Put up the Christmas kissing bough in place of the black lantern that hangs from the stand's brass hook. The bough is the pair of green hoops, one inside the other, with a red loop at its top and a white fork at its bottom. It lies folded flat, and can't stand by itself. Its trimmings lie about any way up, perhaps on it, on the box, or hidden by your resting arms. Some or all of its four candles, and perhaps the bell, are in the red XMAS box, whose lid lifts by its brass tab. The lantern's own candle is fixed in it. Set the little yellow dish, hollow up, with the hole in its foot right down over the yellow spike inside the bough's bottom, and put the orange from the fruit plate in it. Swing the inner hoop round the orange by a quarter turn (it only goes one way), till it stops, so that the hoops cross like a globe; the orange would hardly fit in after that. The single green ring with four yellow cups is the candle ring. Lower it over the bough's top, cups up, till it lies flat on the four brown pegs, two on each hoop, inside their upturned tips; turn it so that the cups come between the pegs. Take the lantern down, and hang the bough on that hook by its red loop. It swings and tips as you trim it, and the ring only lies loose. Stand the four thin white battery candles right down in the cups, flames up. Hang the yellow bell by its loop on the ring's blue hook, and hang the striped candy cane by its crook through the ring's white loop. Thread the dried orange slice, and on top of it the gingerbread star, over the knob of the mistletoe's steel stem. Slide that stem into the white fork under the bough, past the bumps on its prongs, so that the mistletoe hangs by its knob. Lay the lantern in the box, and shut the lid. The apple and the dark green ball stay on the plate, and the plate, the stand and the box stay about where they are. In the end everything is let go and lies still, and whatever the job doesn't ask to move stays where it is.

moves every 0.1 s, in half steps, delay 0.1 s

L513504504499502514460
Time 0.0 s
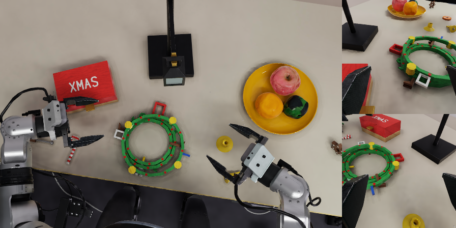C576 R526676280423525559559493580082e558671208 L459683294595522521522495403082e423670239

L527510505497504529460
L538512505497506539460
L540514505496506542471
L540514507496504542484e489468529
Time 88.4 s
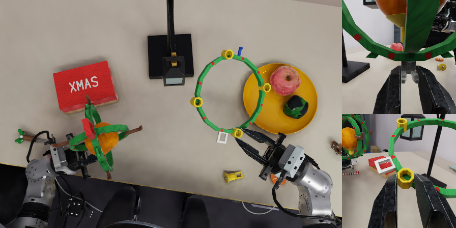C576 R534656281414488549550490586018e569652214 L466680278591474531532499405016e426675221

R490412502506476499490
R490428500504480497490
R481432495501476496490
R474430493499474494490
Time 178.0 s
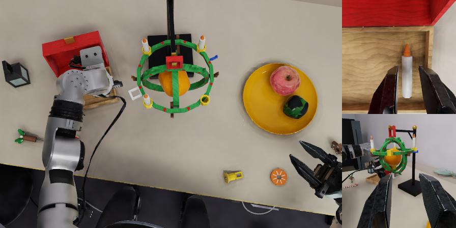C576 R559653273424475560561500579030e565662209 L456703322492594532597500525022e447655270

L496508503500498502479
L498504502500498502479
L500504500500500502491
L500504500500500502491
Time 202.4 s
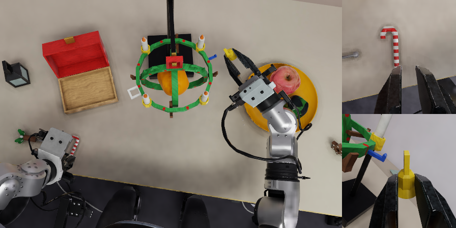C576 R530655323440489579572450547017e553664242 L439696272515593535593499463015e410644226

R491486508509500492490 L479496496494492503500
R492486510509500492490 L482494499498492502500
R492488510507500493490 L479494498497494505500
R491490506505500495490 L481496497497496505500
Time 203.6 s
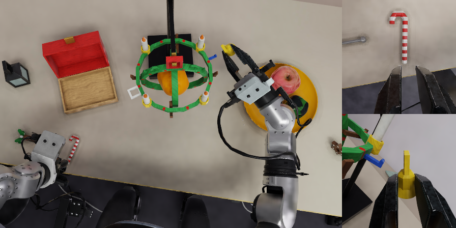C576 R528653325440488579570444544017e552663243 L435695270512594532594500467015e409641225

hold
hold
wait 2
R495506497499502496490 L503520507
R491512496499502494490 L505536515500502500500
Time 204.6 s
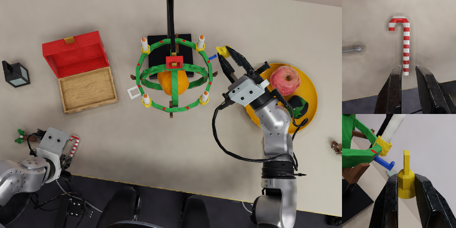C576 R526655324441489580569442543017e552664242 L437702274512594532594499466015e410642229

R495510495 L499524504
R495512495 L499520504
R495512495 L499518506
R493514493 L498512502
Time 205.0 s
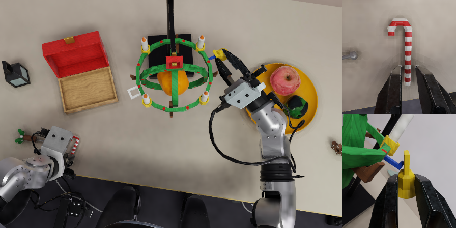C576 R524656323441489580569441543017e552665241 L437705274512594531594500466015e410642231

R491514494 L500508502
R493512495
R498512498
R500516500
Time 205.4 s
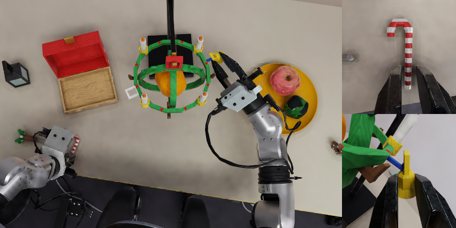C576 R523657322441489580569441543017e552666240 L437706274512594531594499466015e410643231

R500514500 L500502500500502500486e501514496
R502512500 L500502500500502500486e501514496
R504508499 L502502498500502498495
R504508499 L499502496498502500495
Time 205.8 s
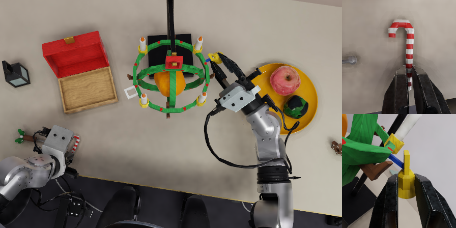C576 R523658322441489580568441543017e552666240 L437706275512594532594500466006e410644231

R504506499 L500502498498500500495
R504506499
R502506500
hold
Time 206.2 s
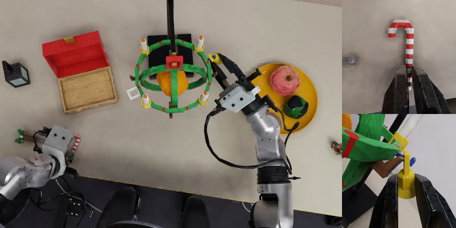C576 R523659322441490580569442543017e552666240 L437706275512594532594500465006e410645231

hold
hold
hold
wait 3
R500500500500500500531
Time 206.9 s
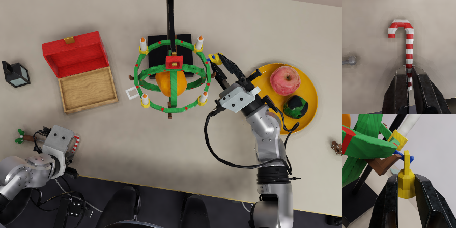C576 R523659322441490580569442543017e552667240 L437706275512594532594500465006e410645231

R500500500500500500531
R500500500500500500524
R500500500500500500506
hold
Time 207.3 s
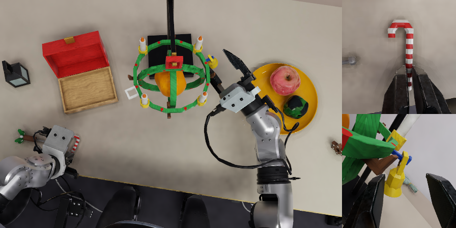C576 R523659322441490580569442543046e552667240 L437706275512594532594500465006e410644231

hold
hold
R515502481 L500472498502500498495
R529504460 L502444498
R537504448496500499500 L515432513516506487495
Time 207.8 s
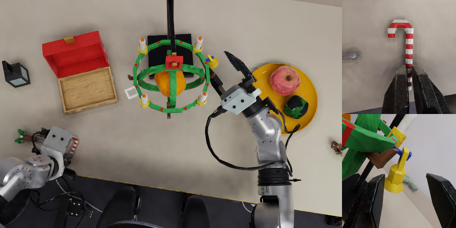C576 R526661319442491581569442543046e554667237 L435704272511595529594499466006e410644229

R535500449493500497500 L526436530530512476495
R533508449480500492512 L526450532538514473495
R533518449469502488512 L518454533538514476495
R533522449463502487507 L522454532538514476495
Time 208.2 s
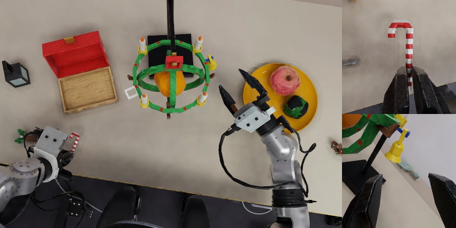C576 R533664310443504582566443549056e560665227 L441695276529586543591489460006e410647222

R533528449463502487500 L524454532540514476495
R537528450463504485500 L530452531540514474495
R537528448461504485500 L532450531540516474495
R537530448461504485500 L536448530538516475495
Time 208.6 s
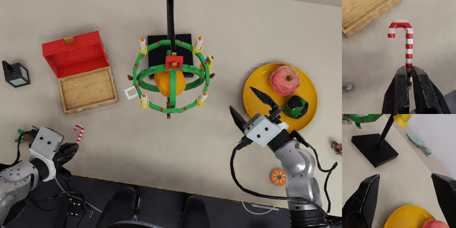C576 R539670301446529579561449560057e566658219 L446689280546569556585483450006e412652216

R539528448460504483500 L538448527538516475495
R539530450460506483500 L544446526536516473495
R541530447460506483500 L547446524536518473495
R541532447461506485500 L549444523536518473495
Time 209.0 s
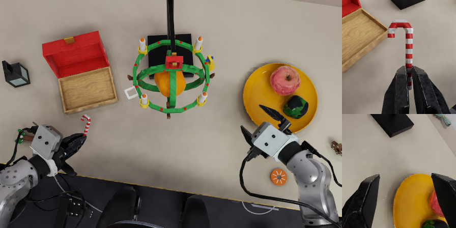C576 R547677290454556569557460571057e570649213 L454679285564544563576481437006e414657215

R543530447460506483500 L549446521536518473495
R545530449460506483500 L548446519536518473495
R545532447460508483500 L550448519534518475495
R546534444460508483500 L550450517534518475495
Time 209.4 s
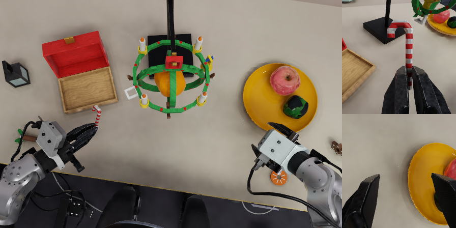C576 R553681282461573556556470577057e570642211 L462671288574523563567482428006e416663217

R548536442458508482500 L552454517534518475495
R546536444458508482500 L554458516536518473495
R550536444457508480500 L556458516536518475495
R551534446459508479500 L554462514532516476495
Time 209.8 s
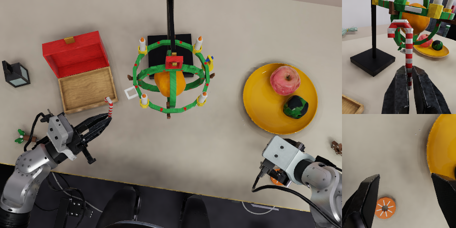C576 R558687273470588538555484582057e571638212 L471663292582498557556488418006e420670223

R550530450464508482500 L547468511529514480495
R543526457470508483500 L540474509523512483495
R533516471482506489500 L525482503517508491495
R528512478486506490500 L523484502513508492495
